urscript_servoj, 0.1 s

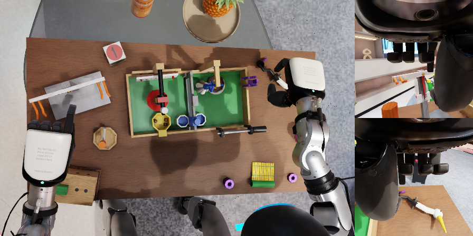R joints -67 -63 25 1 -44 34 35, 395 -219 242, 16 -7 -98, -96 21 -17, 33, tips -30 -73 205, -28 -122 215, -11 -72 124, 12 -75 124, 33 -86 130. L joints -27 82 -48 10 8 -1 76, 281 296 305, 67 -18 -72, 70 -16 70, 43, tips 3 73 201, 4 134 209, 10 76 122, 32 81 120, 54 87 122. Camera 314 189 1016, -4 -18 -98, 3 -98 18
servoj([-1.1680, -1.0995, 0.4417, 0.0196, -0.7595, 0.5949, 0.6030]) # right
rq_move(174) # right
set_thumb([-0.030, -0.073, 0.205]) # right
set_index([-0.028, -0.122, 0.215]) # right
set_middle([-0.011, -0.072, 0.124]) # right
set_ring([0.012, -0.075, 0.124]) # right
set_little([0.033, -0.086, 0.130]) # right
servoj([-0.4676, 1.4333, -0.8364, 0.1806, 0.1324, -0.0252, 1.3267]) # left
rq_move(148) # left
set_thumb([0.003, 0.073, 0.201]) # left
set_index([0.004, 0.134, 0.209]) # left
set_middle([0.010, 0.076, 0.122]) # left
set_ring([0.032, 0.081, 0.120]) # left
set_little([0.054, 0.087, 0.122]) # left

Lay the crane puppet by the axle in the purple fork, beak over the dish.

servoj([-1.1578, -0.9954, 0.4555, 0.1034, -0.8397, 0.7872, 0.5416]) # right
rq_move(155) # right
rq_move(134) # left
set_index([0.004, 0.133, 0.209]) # left
